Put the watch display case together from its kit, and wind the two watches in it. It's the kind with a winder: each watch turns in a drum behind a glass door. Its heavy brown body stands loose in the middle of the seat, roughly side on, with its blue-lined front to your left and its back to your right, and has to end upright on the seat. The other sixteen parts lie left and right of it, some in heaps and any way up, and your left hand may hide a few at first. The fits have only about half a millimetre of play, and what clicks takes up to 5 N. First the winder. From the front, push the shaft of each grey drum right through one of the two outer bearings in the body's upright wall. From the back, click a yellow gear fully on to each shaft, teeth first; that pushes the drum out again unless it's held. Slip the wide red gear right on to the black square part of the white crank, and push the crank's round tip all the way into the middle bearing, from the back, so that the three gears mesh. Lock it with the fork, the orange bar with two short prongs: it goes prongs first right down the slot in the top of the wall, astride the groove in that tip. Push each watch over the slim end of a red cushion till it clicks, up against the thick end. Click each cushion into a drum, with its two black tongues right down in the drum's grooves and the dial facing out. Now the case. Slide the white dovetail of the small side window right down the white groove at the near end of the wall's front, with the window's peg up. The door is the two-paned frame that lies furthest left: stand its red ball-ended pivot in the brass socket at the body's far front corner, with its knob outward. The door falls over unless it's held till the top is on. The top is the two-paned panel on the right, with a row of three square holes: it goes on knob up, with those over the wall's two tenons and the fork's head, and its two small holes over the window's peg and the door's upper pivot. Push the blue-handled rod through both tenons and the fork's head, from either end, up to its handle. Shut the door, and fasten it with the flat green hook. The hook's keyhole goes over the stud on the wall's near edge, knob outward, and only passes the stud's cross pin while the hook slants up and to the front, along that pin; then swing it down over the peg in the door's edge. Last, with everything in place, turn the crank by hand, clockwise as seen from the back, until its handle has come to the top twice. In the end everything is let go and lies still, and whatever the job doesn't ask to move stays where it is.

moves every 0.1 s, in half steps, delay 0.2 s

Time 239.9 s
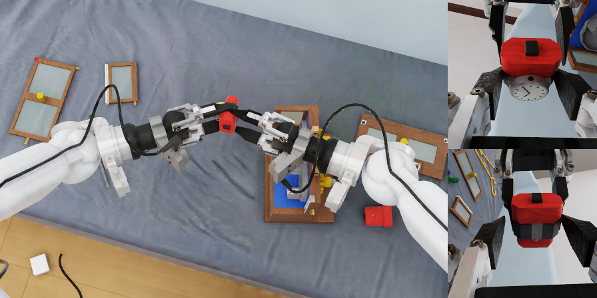C571 R506778361409510541497402518055e614727262 L508778364595503531502598483047e399710292

R513498486 L495500505
R507498488 L497500505
R505496488 L497500503
R507496488
R511498487e514480505
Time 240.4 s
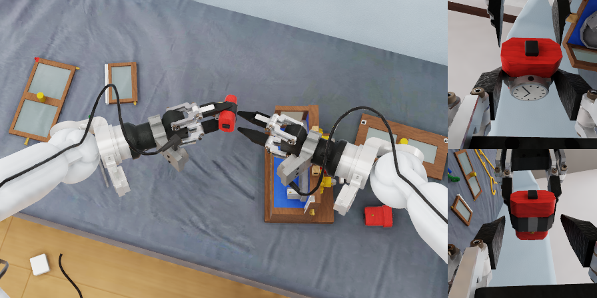C571 R509778359409509541498402518055e616724262 L508778365595504531502599483047e399710292

R508498490e510478508
R502500491
R496498493
R496498493
R497498495
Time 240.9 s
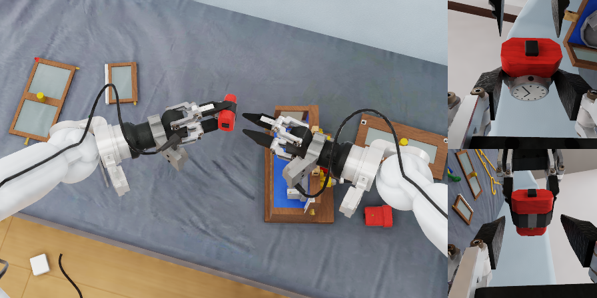C571 R511777358409509541498402517055e618722263 L507778365595503532502599483047e399710292

R499498496
hold
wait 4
R514498488496506501500 L504506499492500500490
R527498477493512504500 L506512500486498502490
R544498460489516507500 L512518499478498503490
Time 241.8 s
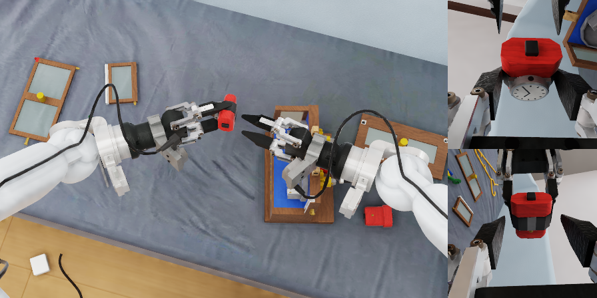C571 R512776357409509541499402518055e620721260 L507779365595504532502598481047e399710292

R552496452488520509500 L516520496472498505490
R538498463491516506500 L514512497482498502490
R538498462489514507500 L514510497482498502490
R547492459487518507500 L514520498474498504490
R553496456487520505500 L516516496476498502490
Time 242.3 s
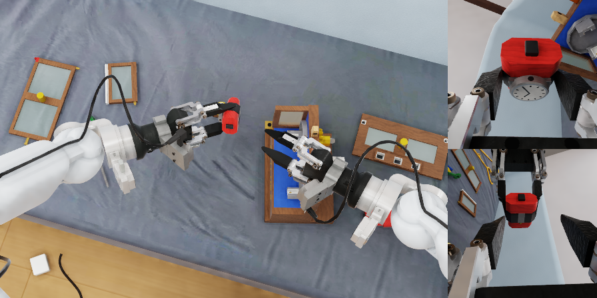C571 R521776350415508552507404526055e629720249 L509783366593513533500593464047e399709293

R551496456487520505500 L518520498476498502490
R555492455485522506500 L525530494474500504490
R552494460486520503500 L526526496478500503490
R554494460486518502500 L527534499476498504490
R558492461484520500500 L529546499472496505490
